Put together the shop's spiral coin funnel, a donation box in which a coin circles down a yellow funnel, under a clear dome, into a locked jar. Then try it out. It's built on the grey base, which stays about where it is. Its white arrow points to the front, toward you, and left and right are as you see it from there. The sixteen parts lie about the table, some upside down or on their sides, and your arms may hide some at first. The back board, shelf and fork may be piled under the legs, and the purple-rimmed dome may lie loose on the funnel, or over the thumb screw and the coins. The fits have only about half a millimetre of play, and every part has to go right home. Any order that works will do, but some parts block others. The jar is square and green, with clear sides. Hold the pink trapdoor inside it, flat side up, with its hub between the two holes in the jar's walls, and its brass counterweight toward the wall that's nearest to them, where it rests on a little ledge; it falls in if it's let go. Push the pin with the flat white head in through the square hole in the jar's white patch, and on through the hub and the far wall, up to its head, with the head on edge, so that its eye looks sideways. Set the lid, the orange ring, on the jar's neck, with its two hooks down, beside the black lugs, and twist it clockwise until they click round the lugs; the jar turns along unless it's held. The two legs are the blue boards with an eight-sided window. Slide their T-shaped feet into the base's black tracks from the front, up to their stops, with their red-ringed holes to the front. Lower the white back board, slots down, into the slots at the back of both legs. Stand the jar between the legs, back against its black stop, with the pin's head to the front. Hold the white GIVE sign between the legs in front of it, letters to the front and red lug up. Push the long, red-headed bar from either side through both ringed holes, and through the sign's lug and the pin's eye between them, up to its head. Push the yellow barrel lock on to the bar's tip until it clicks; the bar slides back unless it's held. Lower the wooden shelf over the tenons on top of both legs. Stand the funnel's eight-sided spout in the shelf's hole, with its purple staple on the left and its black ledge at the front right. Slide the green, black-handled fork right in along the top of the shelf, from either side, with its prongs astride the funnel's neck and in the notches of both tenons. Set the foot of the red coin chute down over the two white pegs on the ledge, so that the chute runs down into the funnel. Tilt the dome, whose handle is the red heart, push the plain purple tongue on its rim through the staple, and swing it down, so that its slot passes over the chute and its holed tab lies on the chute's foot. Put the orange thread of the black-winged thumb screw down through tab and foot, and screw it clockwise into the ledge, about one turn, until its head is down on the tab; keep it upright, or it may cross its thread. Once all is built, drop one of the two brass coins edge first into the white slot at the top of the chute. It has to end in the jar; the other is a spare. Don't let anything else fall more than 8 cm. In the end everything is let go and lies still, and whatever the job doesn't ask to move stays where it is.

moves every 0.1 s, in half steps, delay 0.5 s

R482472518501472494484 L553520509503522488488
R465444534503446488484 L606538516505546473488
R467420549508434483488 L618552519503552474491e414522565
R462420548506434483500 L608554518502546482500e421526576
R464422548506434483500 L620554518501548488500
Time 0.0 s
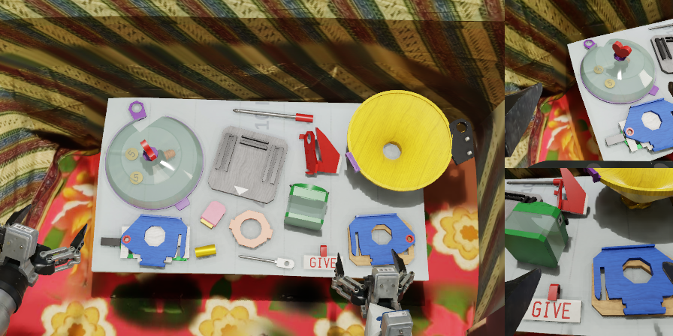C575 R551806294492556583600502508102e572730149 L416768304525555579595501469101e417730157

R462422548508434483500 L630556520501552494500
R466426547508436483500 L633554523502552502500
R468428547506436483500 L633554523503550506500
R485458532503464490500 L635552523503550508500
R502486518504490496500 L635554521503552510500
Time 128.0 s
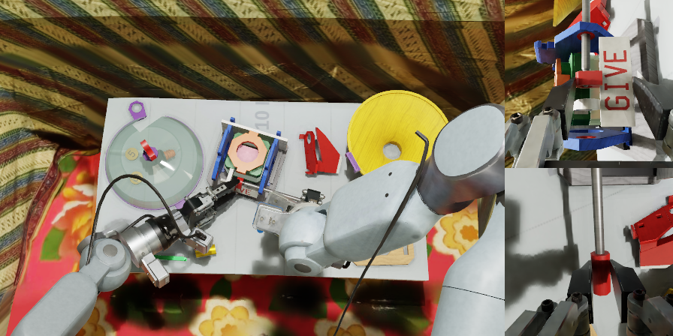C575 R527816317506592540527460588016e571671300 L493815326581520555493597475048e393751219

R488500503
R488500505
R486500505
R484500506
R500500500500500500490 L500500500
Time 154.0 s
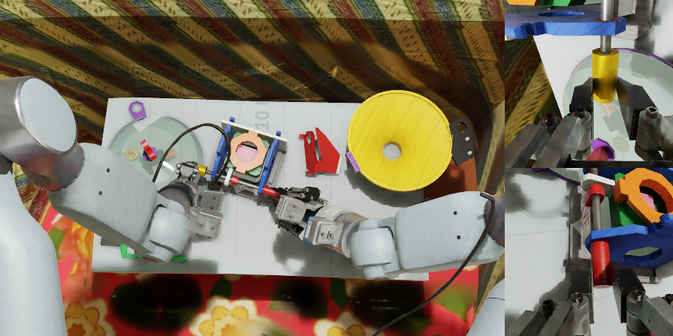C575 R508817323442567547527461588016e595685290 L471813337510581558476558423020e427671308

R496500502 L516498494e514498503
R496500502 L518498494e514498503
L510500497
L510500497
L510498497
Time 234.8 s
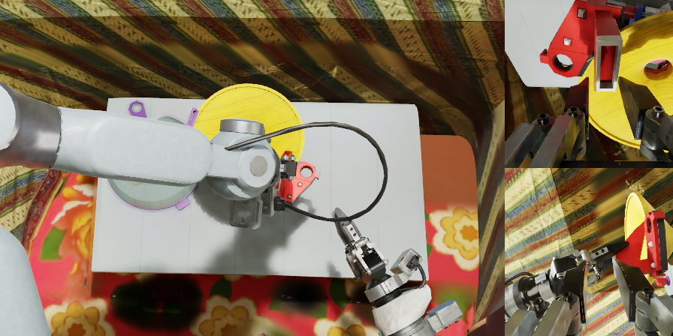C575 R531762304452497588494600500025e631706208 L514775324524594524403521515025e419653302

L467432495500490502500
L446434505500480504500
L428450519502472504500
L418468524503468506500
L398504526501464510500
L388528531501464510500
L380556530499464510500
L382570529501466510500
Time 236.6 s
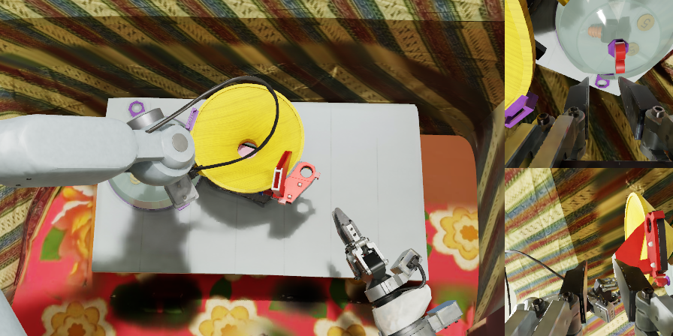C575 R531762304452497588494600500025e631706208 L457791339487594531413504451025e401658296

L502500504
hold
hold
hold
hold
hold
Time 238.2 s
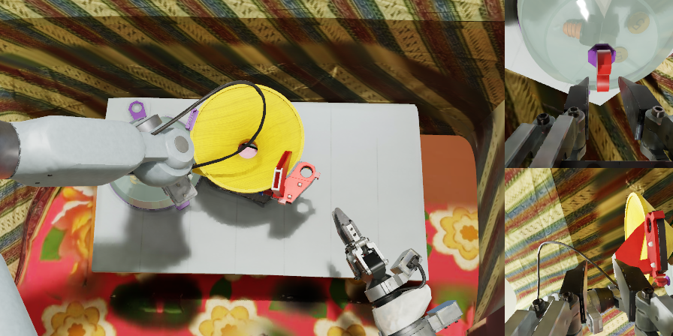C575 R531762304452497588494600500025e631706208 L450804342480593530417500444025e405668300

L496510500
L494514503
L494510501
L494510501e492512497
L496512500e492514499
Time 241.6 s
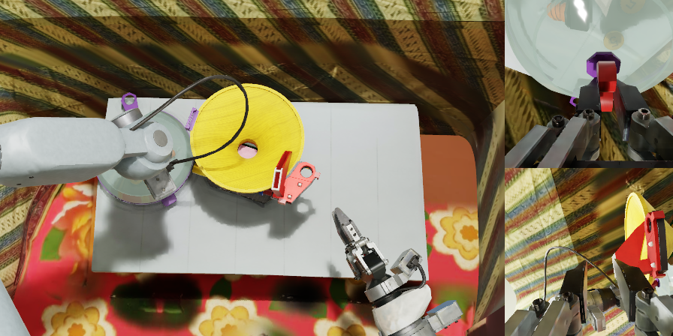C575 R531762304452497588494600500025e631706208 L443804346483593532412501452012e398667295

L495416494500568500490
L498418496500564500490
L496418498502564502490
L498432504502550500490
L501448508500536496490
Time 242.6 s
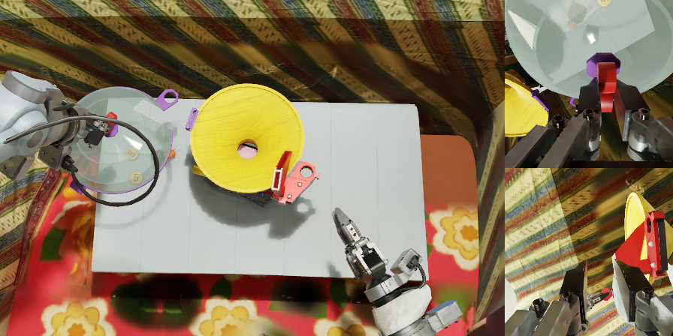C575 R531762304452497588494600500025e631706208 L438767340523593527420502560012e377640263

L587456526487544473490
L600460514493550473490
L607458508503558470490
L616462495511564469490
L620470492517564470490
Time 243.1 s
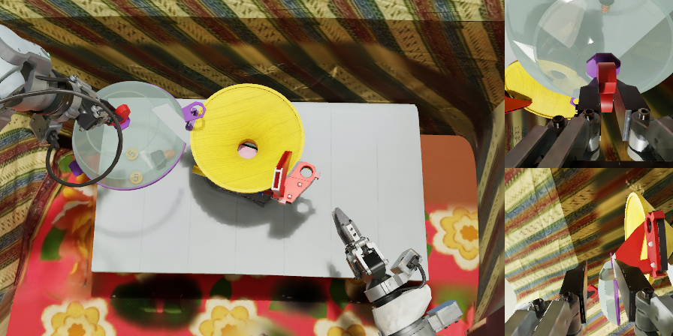C575 R531762304452497588494600500025e631706208 L446755339541591509449515584012e384634267

L612488495520550476490
L600506500521536484490
L585526504521524490490
L577536509523516492490
L539542504514508495490
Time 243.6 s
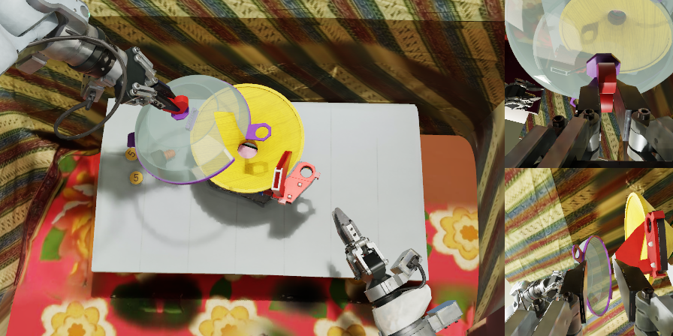C575 R531762304452497588494600500025e631706208 L472744339560578481503521598012e395639283

L508540497
L496526502
L498508504
L502500504
L502498504
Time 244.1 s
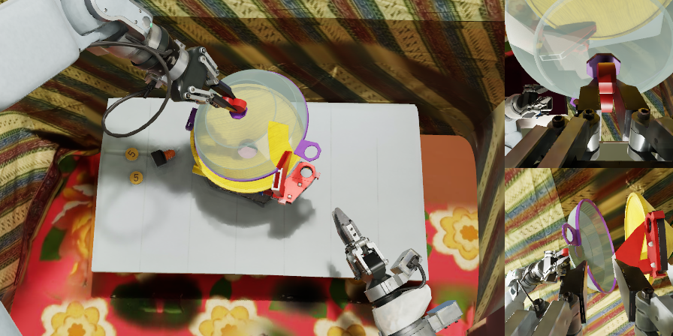C575 R531762304452497588494600500025e631706208 L492749340564575480530500596012e404644292

hold
hold
hold
hold
hold
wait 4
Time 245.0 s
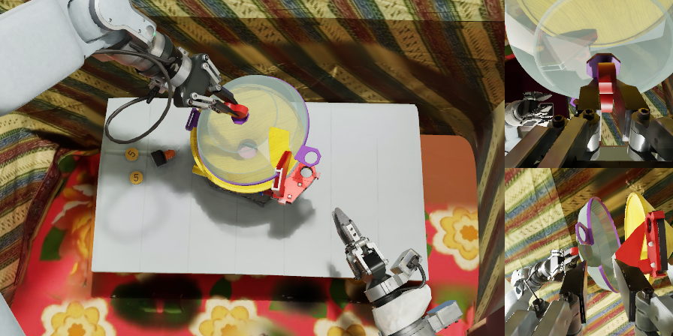C575 R531762304452497588494600500025e631706208 L492753340564574480530500595012e405646294

L498504500
L494508501
L490510503
L488512503
L490508503
L492506501
L494502501
L494502501
L496504500
L496504500
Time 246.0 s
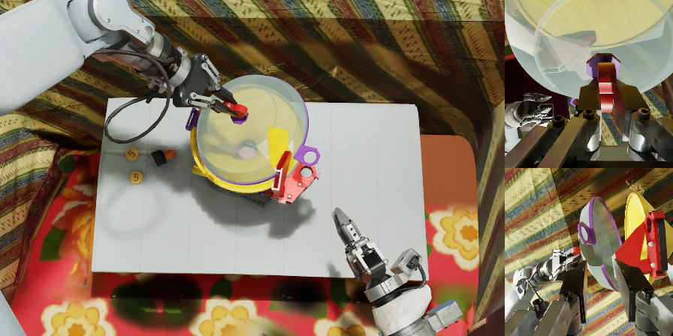C575 R531762304452497588494600500025e631706208 L492754341564574480531500595012e405647294

L496502498
L496502500
L496502500
L496502500
L496502500
L496502500
L496502500
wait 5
L500502500
L498504502
L496504502
L494502503
L492502501
L492502503
L492504503
L492504503
L494504503
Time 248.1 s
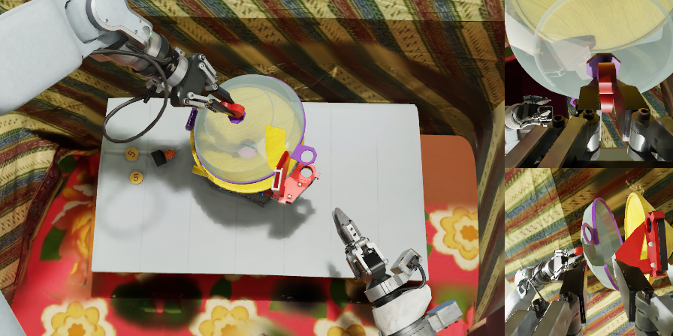C575 R531762304452497588494600500025e631706208 L491755341564574480530500595012e405648294

hold
hold
hold
L504504498500500504490
L508506497501500508490
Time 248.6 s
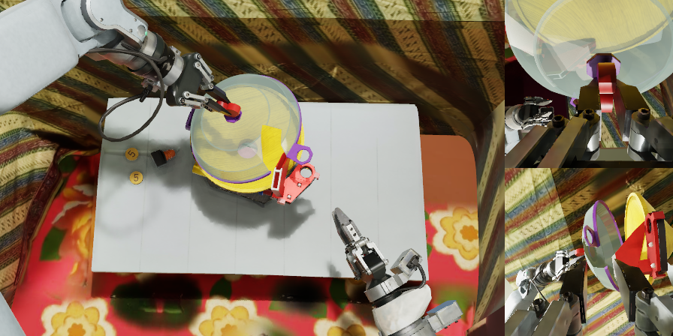C575 R531762304452497588494600500025e631706208 L489756342564574480530500595012e404648294

L512508495501502510490
L510506495503502508490
L508506495503500510490
L509508493503500512490
L511508493503502512490
L507506493503502508490
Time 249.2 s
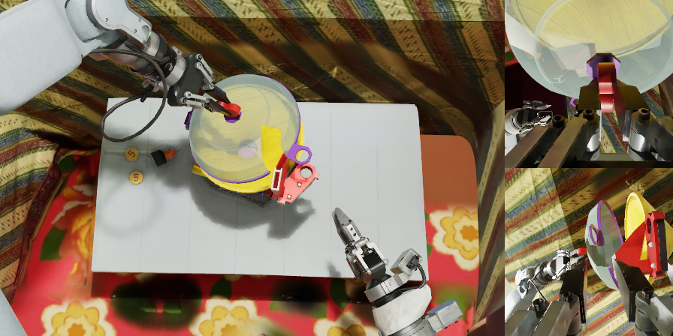C575 R531762304452497588494600500025e631706208 L489757342561576480530501595012e406647294

L508506495503502508490
L508508495503500510490
L510510495503500510490
L507508493503500510490
L507508493503502510490
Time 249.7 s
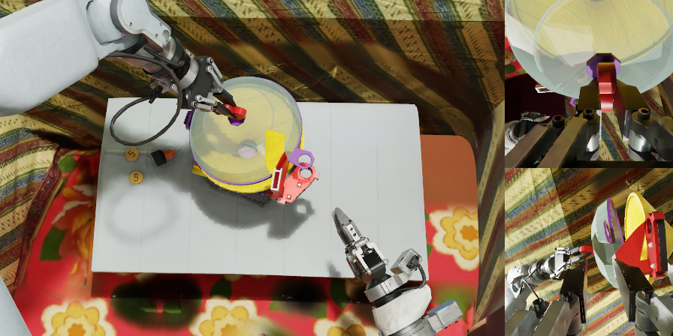C575 R531762304452497588494600500025e631706208 L491759342555582482530500595012e410644295

L509508493503502510490
L510510495503500510490
L508508495501500508490
L506508495501502508490
L506508495503500510490
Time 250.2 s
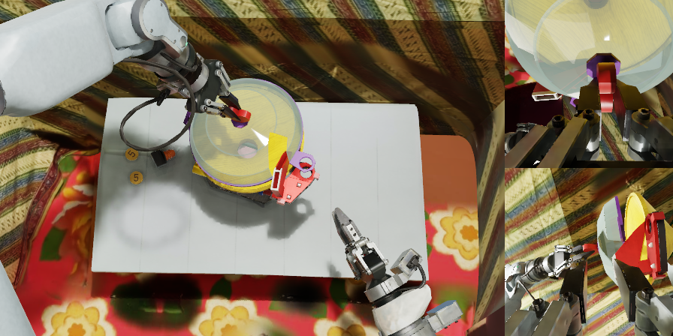C575 R531762304452497588494600500025e631706208 L493761341548586485530500595012e414641295

L506508495503500510490
L505508493503502510490
L508510495503502510490
L506508495503500508490e504504504
L504504496e494506503
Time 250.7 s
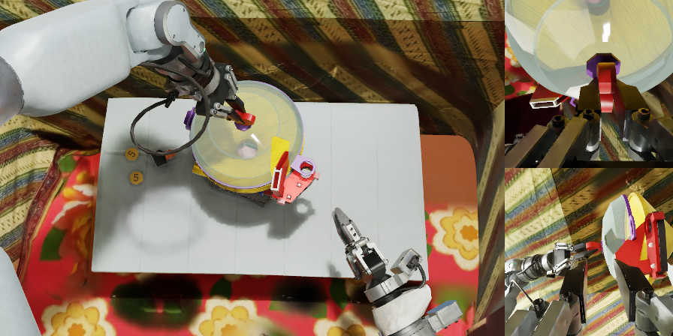C575 R531762304452497588494600500025e631706208 L494763341541590486530501595012e419639296

L504502496
hold
hold
L502500498
L500498498498502498490
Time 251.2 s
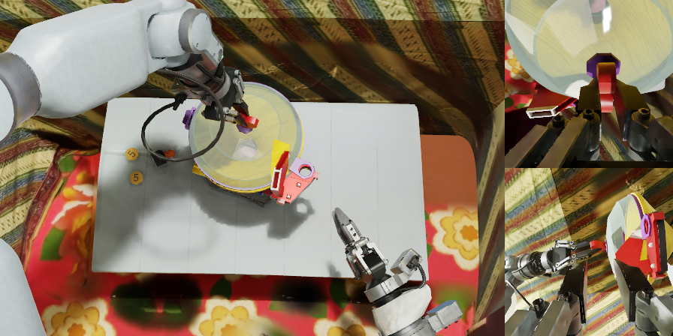C575 R531762304452497588494600500025e631706208 L495765340534593489530500595012e423638297

L500500498
L500502500500500500490
hold
Le494506501
Le494506501
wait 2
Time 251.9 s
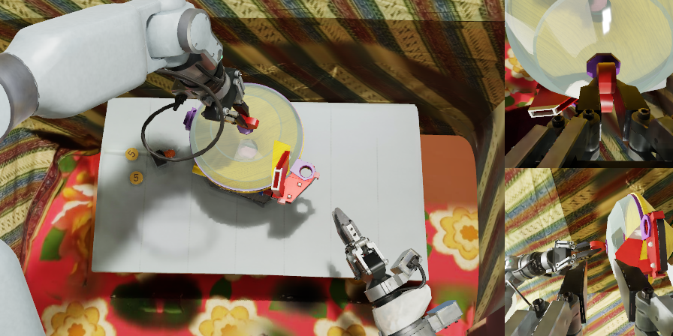C575 R531762304452497588494600500025e631706208 L496765340535593488531501595012e422639297

hold
L500500500
L500498502500500498490
L500500500
L500502500
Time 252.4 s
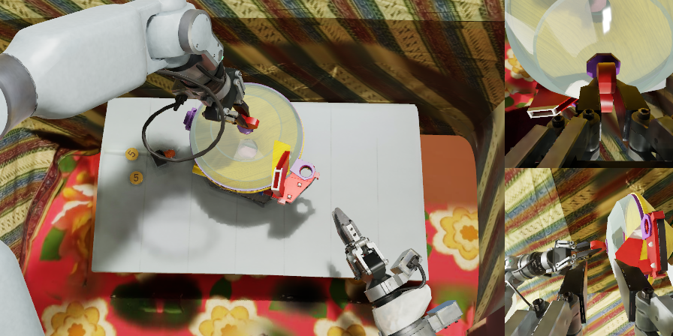C575 R531762304452497588494600500025e631706208 L496765340535593488531501595012e421639297

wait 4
L500502500500500502521
L500500500500500502521
L500500500500500502518
L500500500500500500505
hold
hold
hold
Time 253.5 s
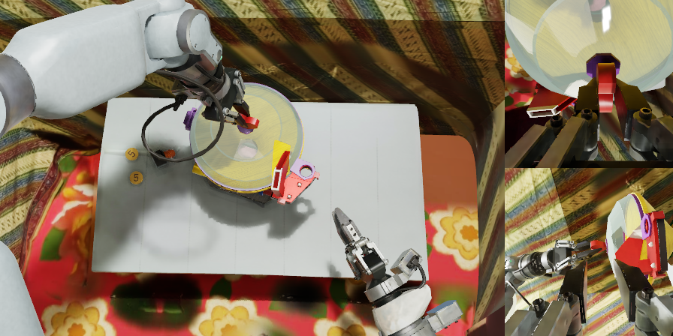C575 R531762304452497588494600500025e631706208 L496765340535593488531500595020e421640297

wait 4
L490470503
L480442506
L467420513500488504500
L457414510501478506500
L446432507501470510500
L440456504499466514500
L430518501497462514500
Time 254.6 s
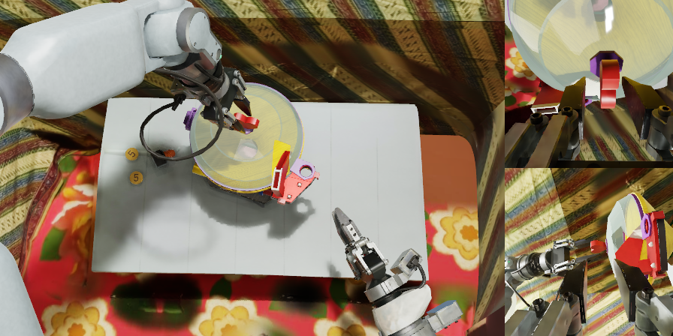C575 R531762304452497588494600500025e631706208 L495762340535593488531501595031e420638296

L422564504499460514500
L419608496495464515500
L431622493495470513500
L437628494497472510500
L445628493497474510500
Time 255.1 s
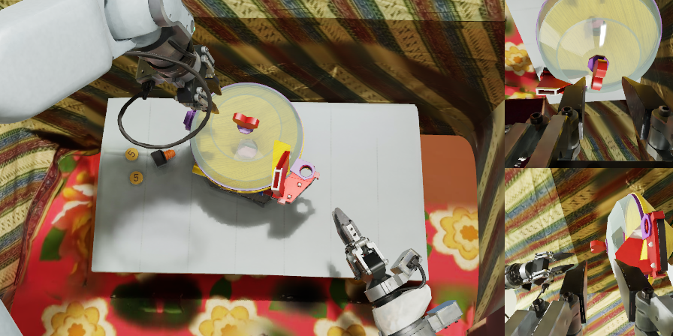C575 R531762304452497588494600500025e631706208 L483747342529596496507502600031e414628287

L455632492495476509500
L459634496497478508500
L462636498497480508500e524578544
L468636497497480508500e530584543
L468636501499480508500
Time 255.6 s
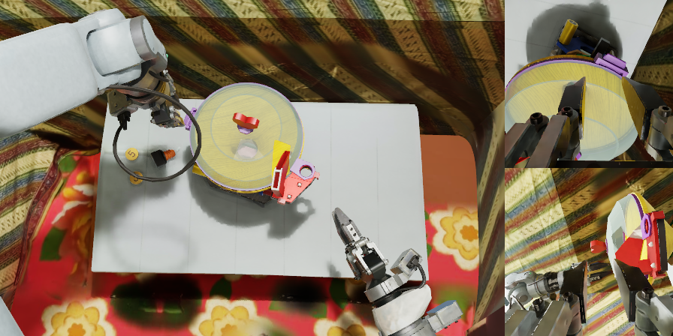C575 R531762304452497588494600500025e631706208 L466773344519598503477502597031e410638291

L468636501499482508500
L482582500498490504500
L498526502
L505498510
L504498504
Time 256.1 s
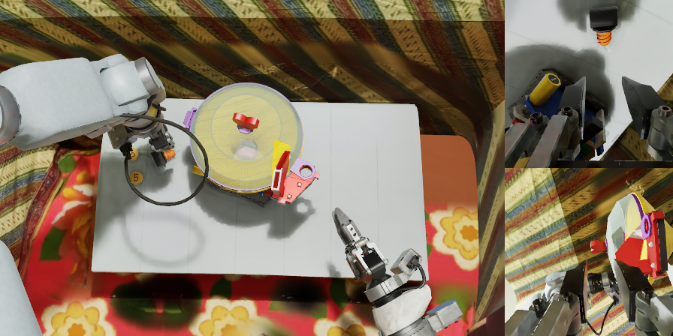C575 R531762304452497588494600500025e631706208 L457806343512599504459501591031e413656301

hold
hold
hold
hold
L502504502
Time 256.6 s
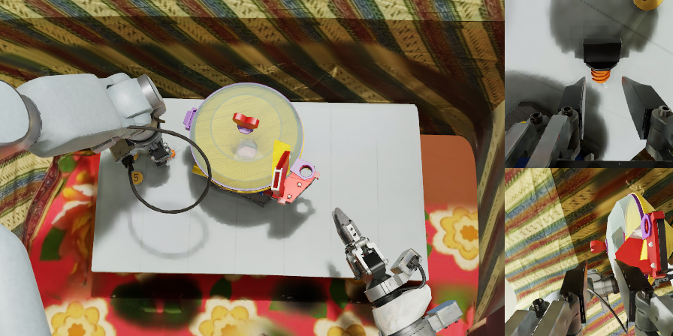C575 R531762304452497588494600500025e631706208 L454820343509600504453501588031e415668305

L502510502
L502512500
L502514498500500502500
L502514500
L500514500
L498512500
L500514502
L502514500500498502500
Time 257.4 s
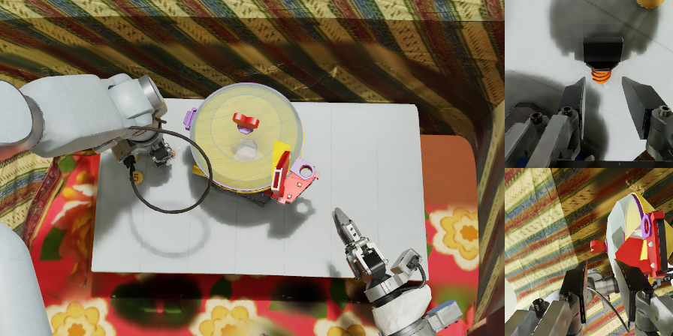C575 R531762304452497588494600500025e631706208 L454821344509600504453501588031e416669305

L500514500
L500512500
L498512500
L500514502
L502514502
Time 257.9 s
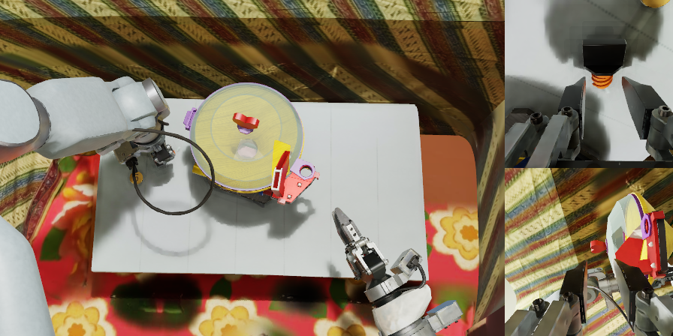C575 R531762304452497588494600500025e631706208 L455824344508600504453500588031e417672306

L502514500
L500508500
hold
hold
hold
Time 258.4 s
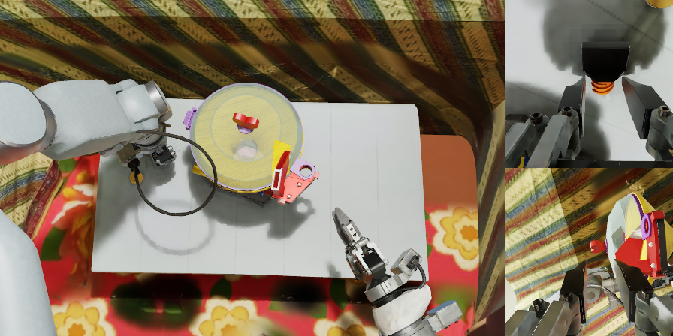C575 R531762304452497588494600500025e631706208 L455827344507600504452500588031e418674306

hold
hold
L500502500
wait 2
L500500500500502498475
L502500500500502498475
L498502500498500500483
L496502498498498500488
L496500500500498502488
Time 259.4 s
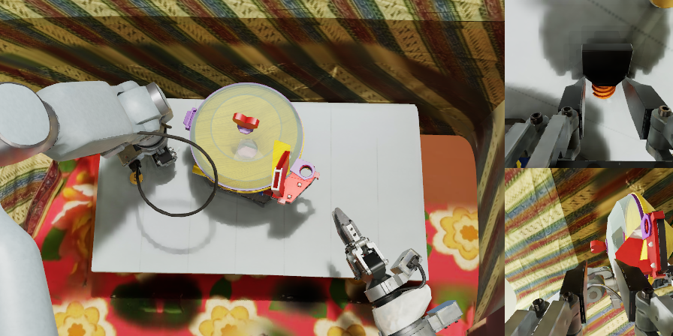C575 R531762304452497588494600500025e631706208 L455829344507600504452500588031e419676306

L498500498500500502488
L498502496
L500500496
L500500496
L500500496
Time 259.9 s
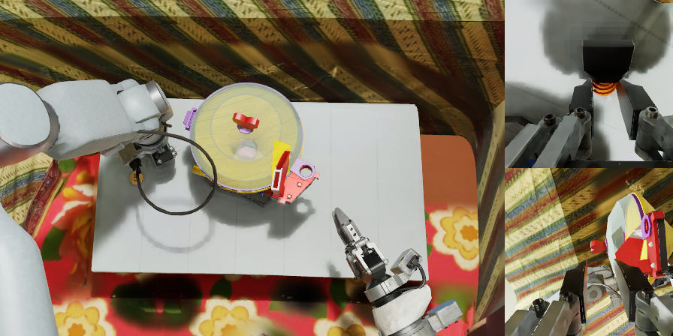C575 R531762304452497588494600500025e631706208 L456828344508600504453501588020e419675306

L500500496
L500500496
L498502496
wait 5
L493476493
L487450485
L479432474
L474432458
L485460465
L499486486
hold
L500498504
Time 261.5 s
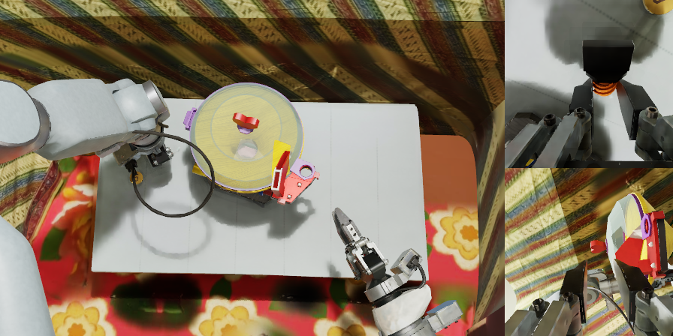C575 R531762304452497588494600500025e631706208 L454823342507600503453500588020e417671305

L500498504
L500498504
L500498504
hold
hold
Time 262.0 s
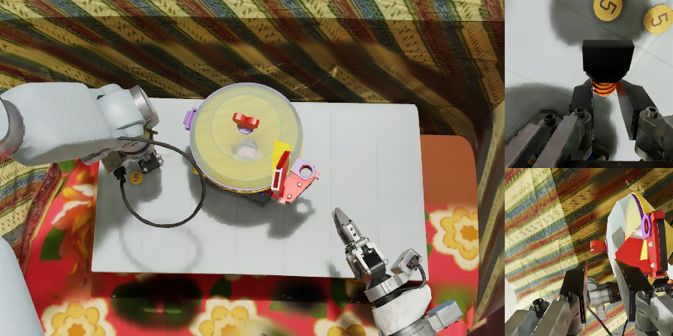C575 R531762304452497588494600500025e631706208 L451816337507600503453501588020e411663302

hold
R464480505519484484500 L487484487497472506490
R429460509537468470500 L473468472491444513490
R425458515541468468500 L472462461485438513490
R433464515537470470500 L474462462485438513490e518460498
R435470512537472470500 L469462467487436515490e534452501
R439472512539474468500 L463462469488440517490
R437474510543472464500 L458462464488438517490
R435476508548472461500 L460462464488434517490e528460497
R447480511541478468500e490524521 L467466471489444515490e532464499
R459486508534484475500e491520515 L468470481491456515490
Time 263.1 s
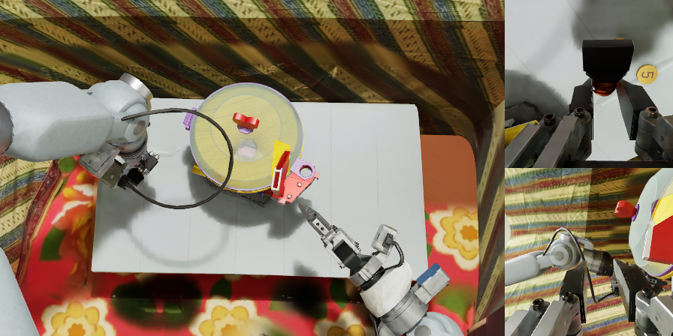C575 R514755304429488570515594531025e631709213 L445808330497600494415501553020e410658300

R465488507530486477500 L472472483491458513490
R462488504530486477500 L474472482491458513490
R448484505543480468500 L470458481490446517490
R432484503554474457500 L466446477488436519490
R430480505556472456500 L466438485488438521490e489476485
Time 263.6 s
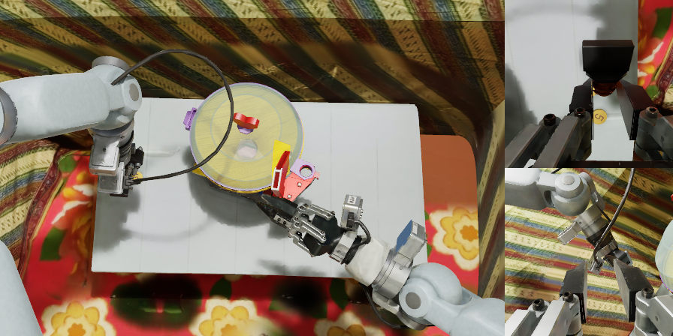C575 R499751304412492547529568567025e629713220 L438799322491597479400491501020e416648299

R434480502554472461500 L469436489488444523490e483482486
R438488502553474463500 L486436497490454519490
R438492502551474463500e468526567 L490432503490460517490
R438494500549474463500e463524572 L495416509488460521490
R440492504549474465500 L501398514486458523490
